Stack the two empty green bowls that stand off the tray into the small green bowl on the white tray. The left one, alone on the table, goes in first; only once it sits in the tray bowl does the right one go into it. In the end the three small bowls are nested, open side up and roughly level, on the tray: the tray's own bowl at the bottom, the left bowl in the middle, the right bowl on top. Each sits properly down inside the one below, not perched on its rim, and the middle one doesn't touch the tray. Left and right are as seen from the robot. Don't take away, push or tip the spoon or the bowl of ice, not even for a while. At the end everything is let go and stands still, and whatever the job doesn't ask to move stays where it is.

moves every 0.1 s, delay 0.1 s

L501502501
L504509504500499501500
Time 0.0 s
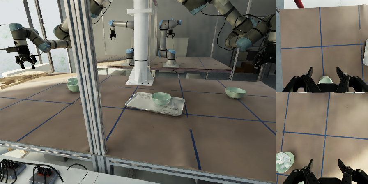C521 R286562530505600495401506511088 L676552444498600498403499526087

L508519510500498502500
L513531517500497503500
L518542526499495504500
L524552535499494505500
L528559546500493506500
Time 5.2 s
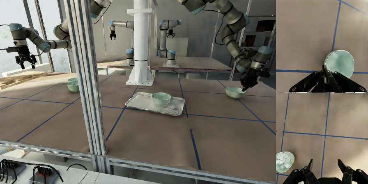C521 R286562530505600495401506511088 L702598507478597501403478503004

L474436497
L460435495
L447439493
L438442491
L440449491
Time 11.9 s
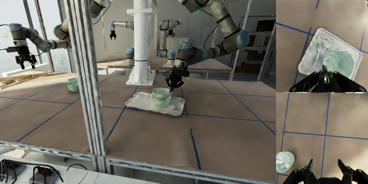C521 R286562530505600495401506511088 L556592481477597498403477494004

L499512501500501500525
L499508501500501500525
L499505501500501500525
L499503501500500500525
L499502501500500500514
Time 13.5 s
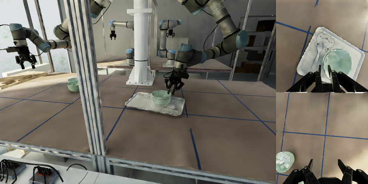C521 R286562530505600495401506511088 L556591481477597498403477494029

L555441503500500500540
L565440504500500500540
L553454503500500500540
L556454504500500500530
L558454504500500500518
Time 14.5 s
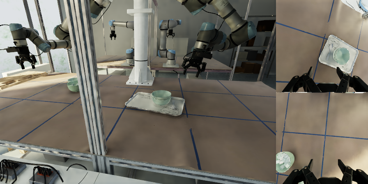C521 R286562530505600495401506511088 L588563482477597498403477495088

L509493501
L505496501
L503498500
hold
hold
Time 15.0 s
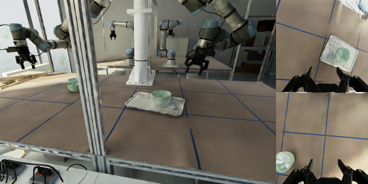C521 R286562530505600495401506511088 L590561483477597498403477495088

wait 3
R502503501
R509512505500498500500
R520525512500497500500
R532540521501495499500
R545552532501493499500
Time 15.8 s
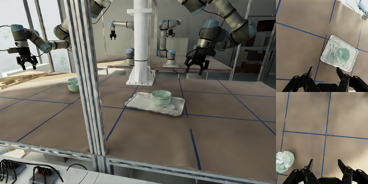C521 R288564531506600495401506510088 L590561483477597498403477494088

R557560544501491498500
R566563557501489497500
R572561568502488495500
R575555578502488493500
R575546585502488492500
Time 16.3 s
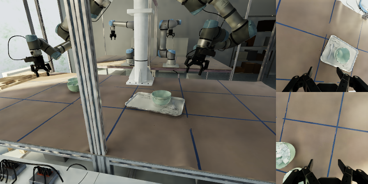C521 R305582544508600497400508500088 L590561483477597498403477494088

R571535589503489491500
R564524587503490490500
R555514581503491490500
R545506569503493491500
R532502552502495494500
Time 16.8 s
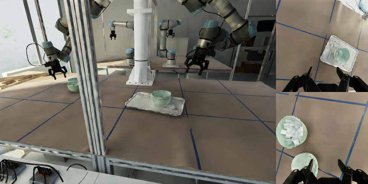C521 R328593572519598501402519488088 L590561483477597498403477494088

R521500534502497496500
R512499520501498498500
R506499510
R503499505
R501499502
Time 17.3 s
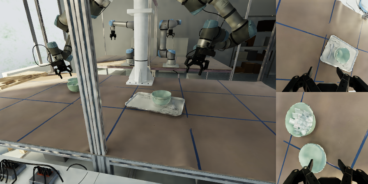C521 R333593580522597503404522486088 L590561483477597498403477494088

hold
hold
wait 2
R499506502500500500460
R498512504500500500460
R497514505500500500460
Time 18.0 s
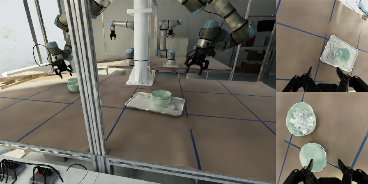C521 R333593580522597503404522486088 L590561483477597498403477494088

R498518505
R500520503500500500465
R501518502500500500482
R502515501500500500489
R502511500500500500489
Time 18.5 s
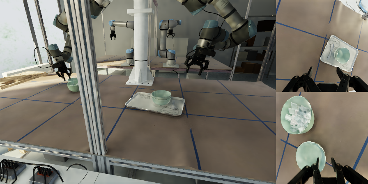C521 R332598582522597503404522486037 L590561483477597498403477495088

R502508499500500500464
R501505499500500500464
R501503499500500500464
R501502499
R501501499500500500481
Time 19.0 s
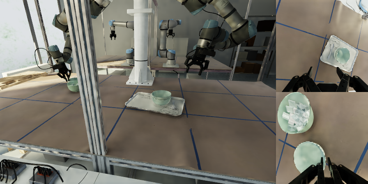C521 R333600582522598503404522486012 L590561483477597498403477495088

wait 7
R500486499
R500472499
R508451495
R516434493
R532430485
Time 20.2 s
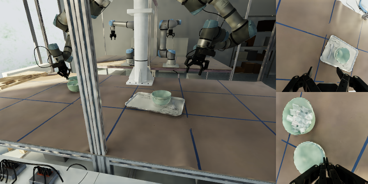C521 R334595581522598503404522486005 L590561483477597498403477494088

R547431478
R558435472
R548452477
R552454475
R555454473
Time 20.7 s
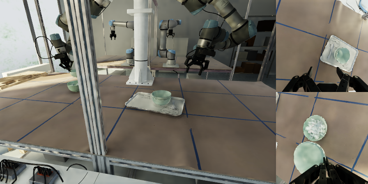C521 R346576575522598503403522486005 L590561483477597498403477494088

R561450470
R567447467
R553458475
R554457474
R556456473
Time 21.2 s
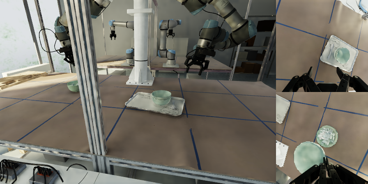C521 R364562566522598503404522486005 L590561483477597498403477494088

R562451470
R567447467
R552458475
R553457474
R555456474
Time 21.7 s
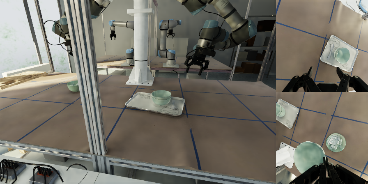C521 R383547556522598503404522486005 L590561483477597498403477494088

R561451470
R561452471
R558454472
R543466480
R528477487
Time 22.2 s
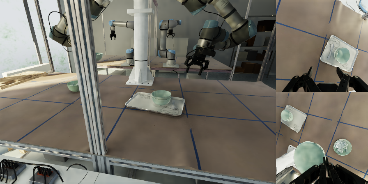C521 R400534547522598503404522486005 L590561483477597498403477494088

R516487494
R508493497
R504496499
R501498500
hold
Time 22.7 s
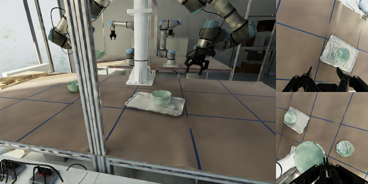C521 R404530545522598503404522486005 L590561483477597498403477494088

hold
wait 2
R501502497
R505508488500501500496
R513517475500502500496
R523528458500503501496
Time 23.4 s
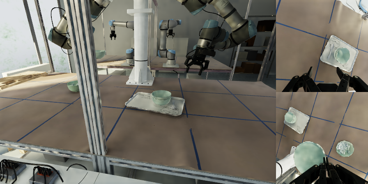C521 R404531544522598503403522486005 L590561483477597498403477494088

R536539442500505502496
R550549428501506502496
R566557417501507503496
R583562410500508503496
R569549429500507502496
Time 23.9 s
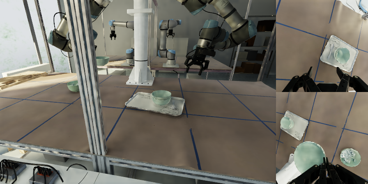C521 R415543526520598503403521491005 L590561483477597498403477494088

R582551428500507502496
R597552429500508501496
R580541444500507501496
R598543442500508500496
R613543444499509500496
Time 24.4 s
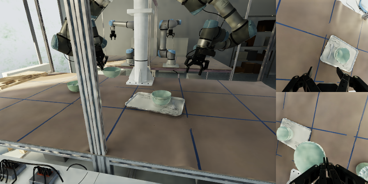C521 R442559503519598501402519499005 L590561483477597498403477494088

R593534456499507500496
R609534458499508500496
R620532462499509499496
R597524472500507499496
R608522475500508498496
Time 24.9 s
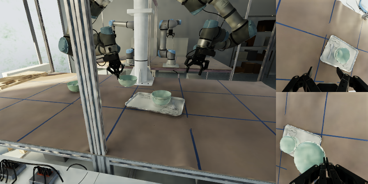C521 R474570489519598499402519508005 L590561483477597498403477494088

R613519480500508498496
R620517484499508498496
R620513489499508498496
R610509494499508498496
R592505498500507498496
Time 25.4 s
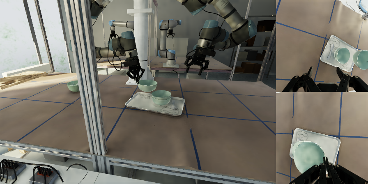C521 R504575483520598497403521515005 L590561483477597498403477494088

R569503501500505498496
R545501501500503498496
R527501502
R515500501
R508500501
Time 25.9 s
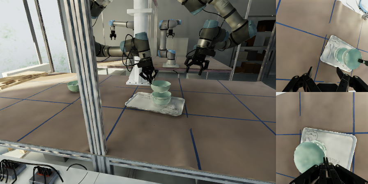C521 R523576483522597496404522519005 L590561483477597498403477494088

R505500501
R504500501
R503500501
hold
hold
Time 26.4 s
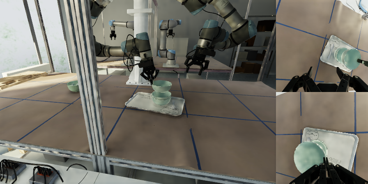C521 R525576483522597495405523519005 L590561483477597498403477494088

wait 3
R499506499
R500512499
R500515498
R500519499
R500521499
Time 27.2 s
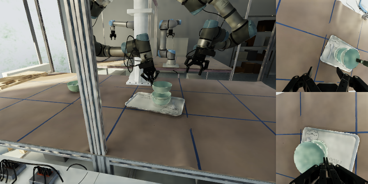C521 R525579483522597495405523519005 L590561483477597498403477494088

R501522499
R500524500
R500525500
R500525500
R500521500
